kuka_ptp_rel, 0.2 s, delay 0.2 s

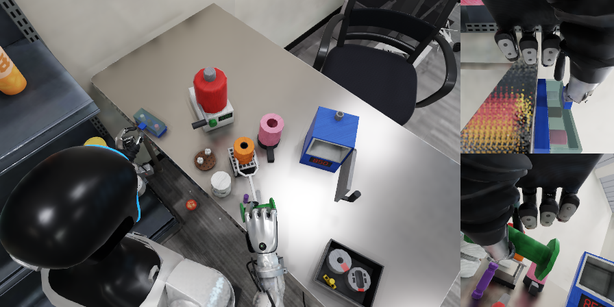R joints 24 -26 -6 -16 -90 -12 -50, 212 -189 82, 65 34 -68, -60 -31 -73, 20, tips 13 -87 136, 13 -121 134, 15 -88 86, 26 -92 78, 38 -100 70. L joints -28 24 -29 44 -28 -43 59, 361 205 26, 89 -33 31, 39 90 -17, 25, tips 6 84 130, 6 126 130, 11 95 81, 26 99 78, 41 102 69. Camera 1 -184 781, 43 13 -89, 28 -96 0

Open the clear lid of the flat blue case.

R: GRIP(0.0)
L: PTP_REL {A1 -0.84, A2 -0.20, A3 0.04, A4 0.50, A5 -0.14, A6 0.47, A7 -0.09}
L: GRIP(29.3)
